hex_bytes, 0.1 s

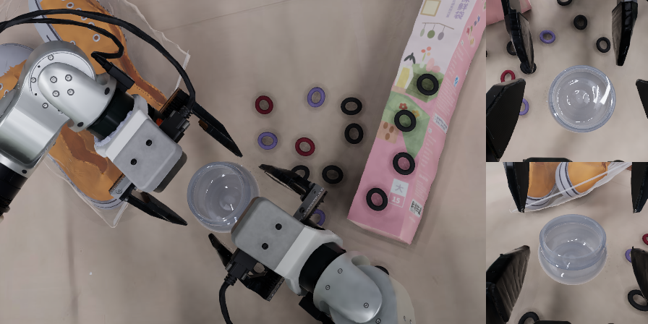R -212 655 115, -75 33 57, 61 1 79, 82. L -243 624 135, 49 75 -43, -67 1 -74, 82. Camera 713, -30 93 23, 95 31 0

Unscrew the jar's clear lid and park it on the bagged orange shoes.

8037FB800800800800000815804804800800800000
